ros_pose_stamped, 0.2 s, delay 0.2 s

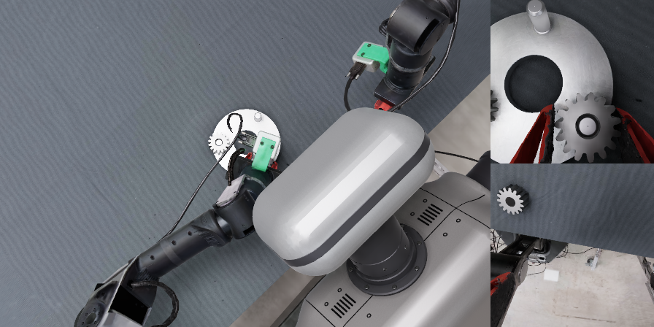R 175 -274 176, -20 2 -98, 18 -98 -6, 96. L 275 -39 28, 24 -50 -83, -90 -44 0, 42. Camera 151 125 1207, 12 -12 -99, -69 -72 0
right_pose: {position: {x: 0.1750, y: -0.2742, z: 0.1758}, orientation: {x: -0.990, y: -0.094, z: 0.099, w: 0.021}}
right_gripper: {position: 0.0959}
left_pose: {position: {x: 0.2751, y: -0.0391, z: 0.0277}, orientation: {x: 0.813, y: -0.505, z: 0.246, w: 0.155}}
left_gripper: {position: 0.0422}

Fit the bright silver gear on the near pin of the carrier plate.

right_pose: {position: {x: 0.1749, y: -0.2742, z: 0.1757}, orientation: {x: -0.990, y: -0.094, z: 0.099, w: 0.021}}
right_gripper: {position: 0.0966}
left_pose: {position: {x: 0.2753, y: -0.0396, z: 0.0261}, orientation: {x: 0.812, y: -0.505, z: 0.248, w: 0.156}}
left_gripper: {position: 0.0000}
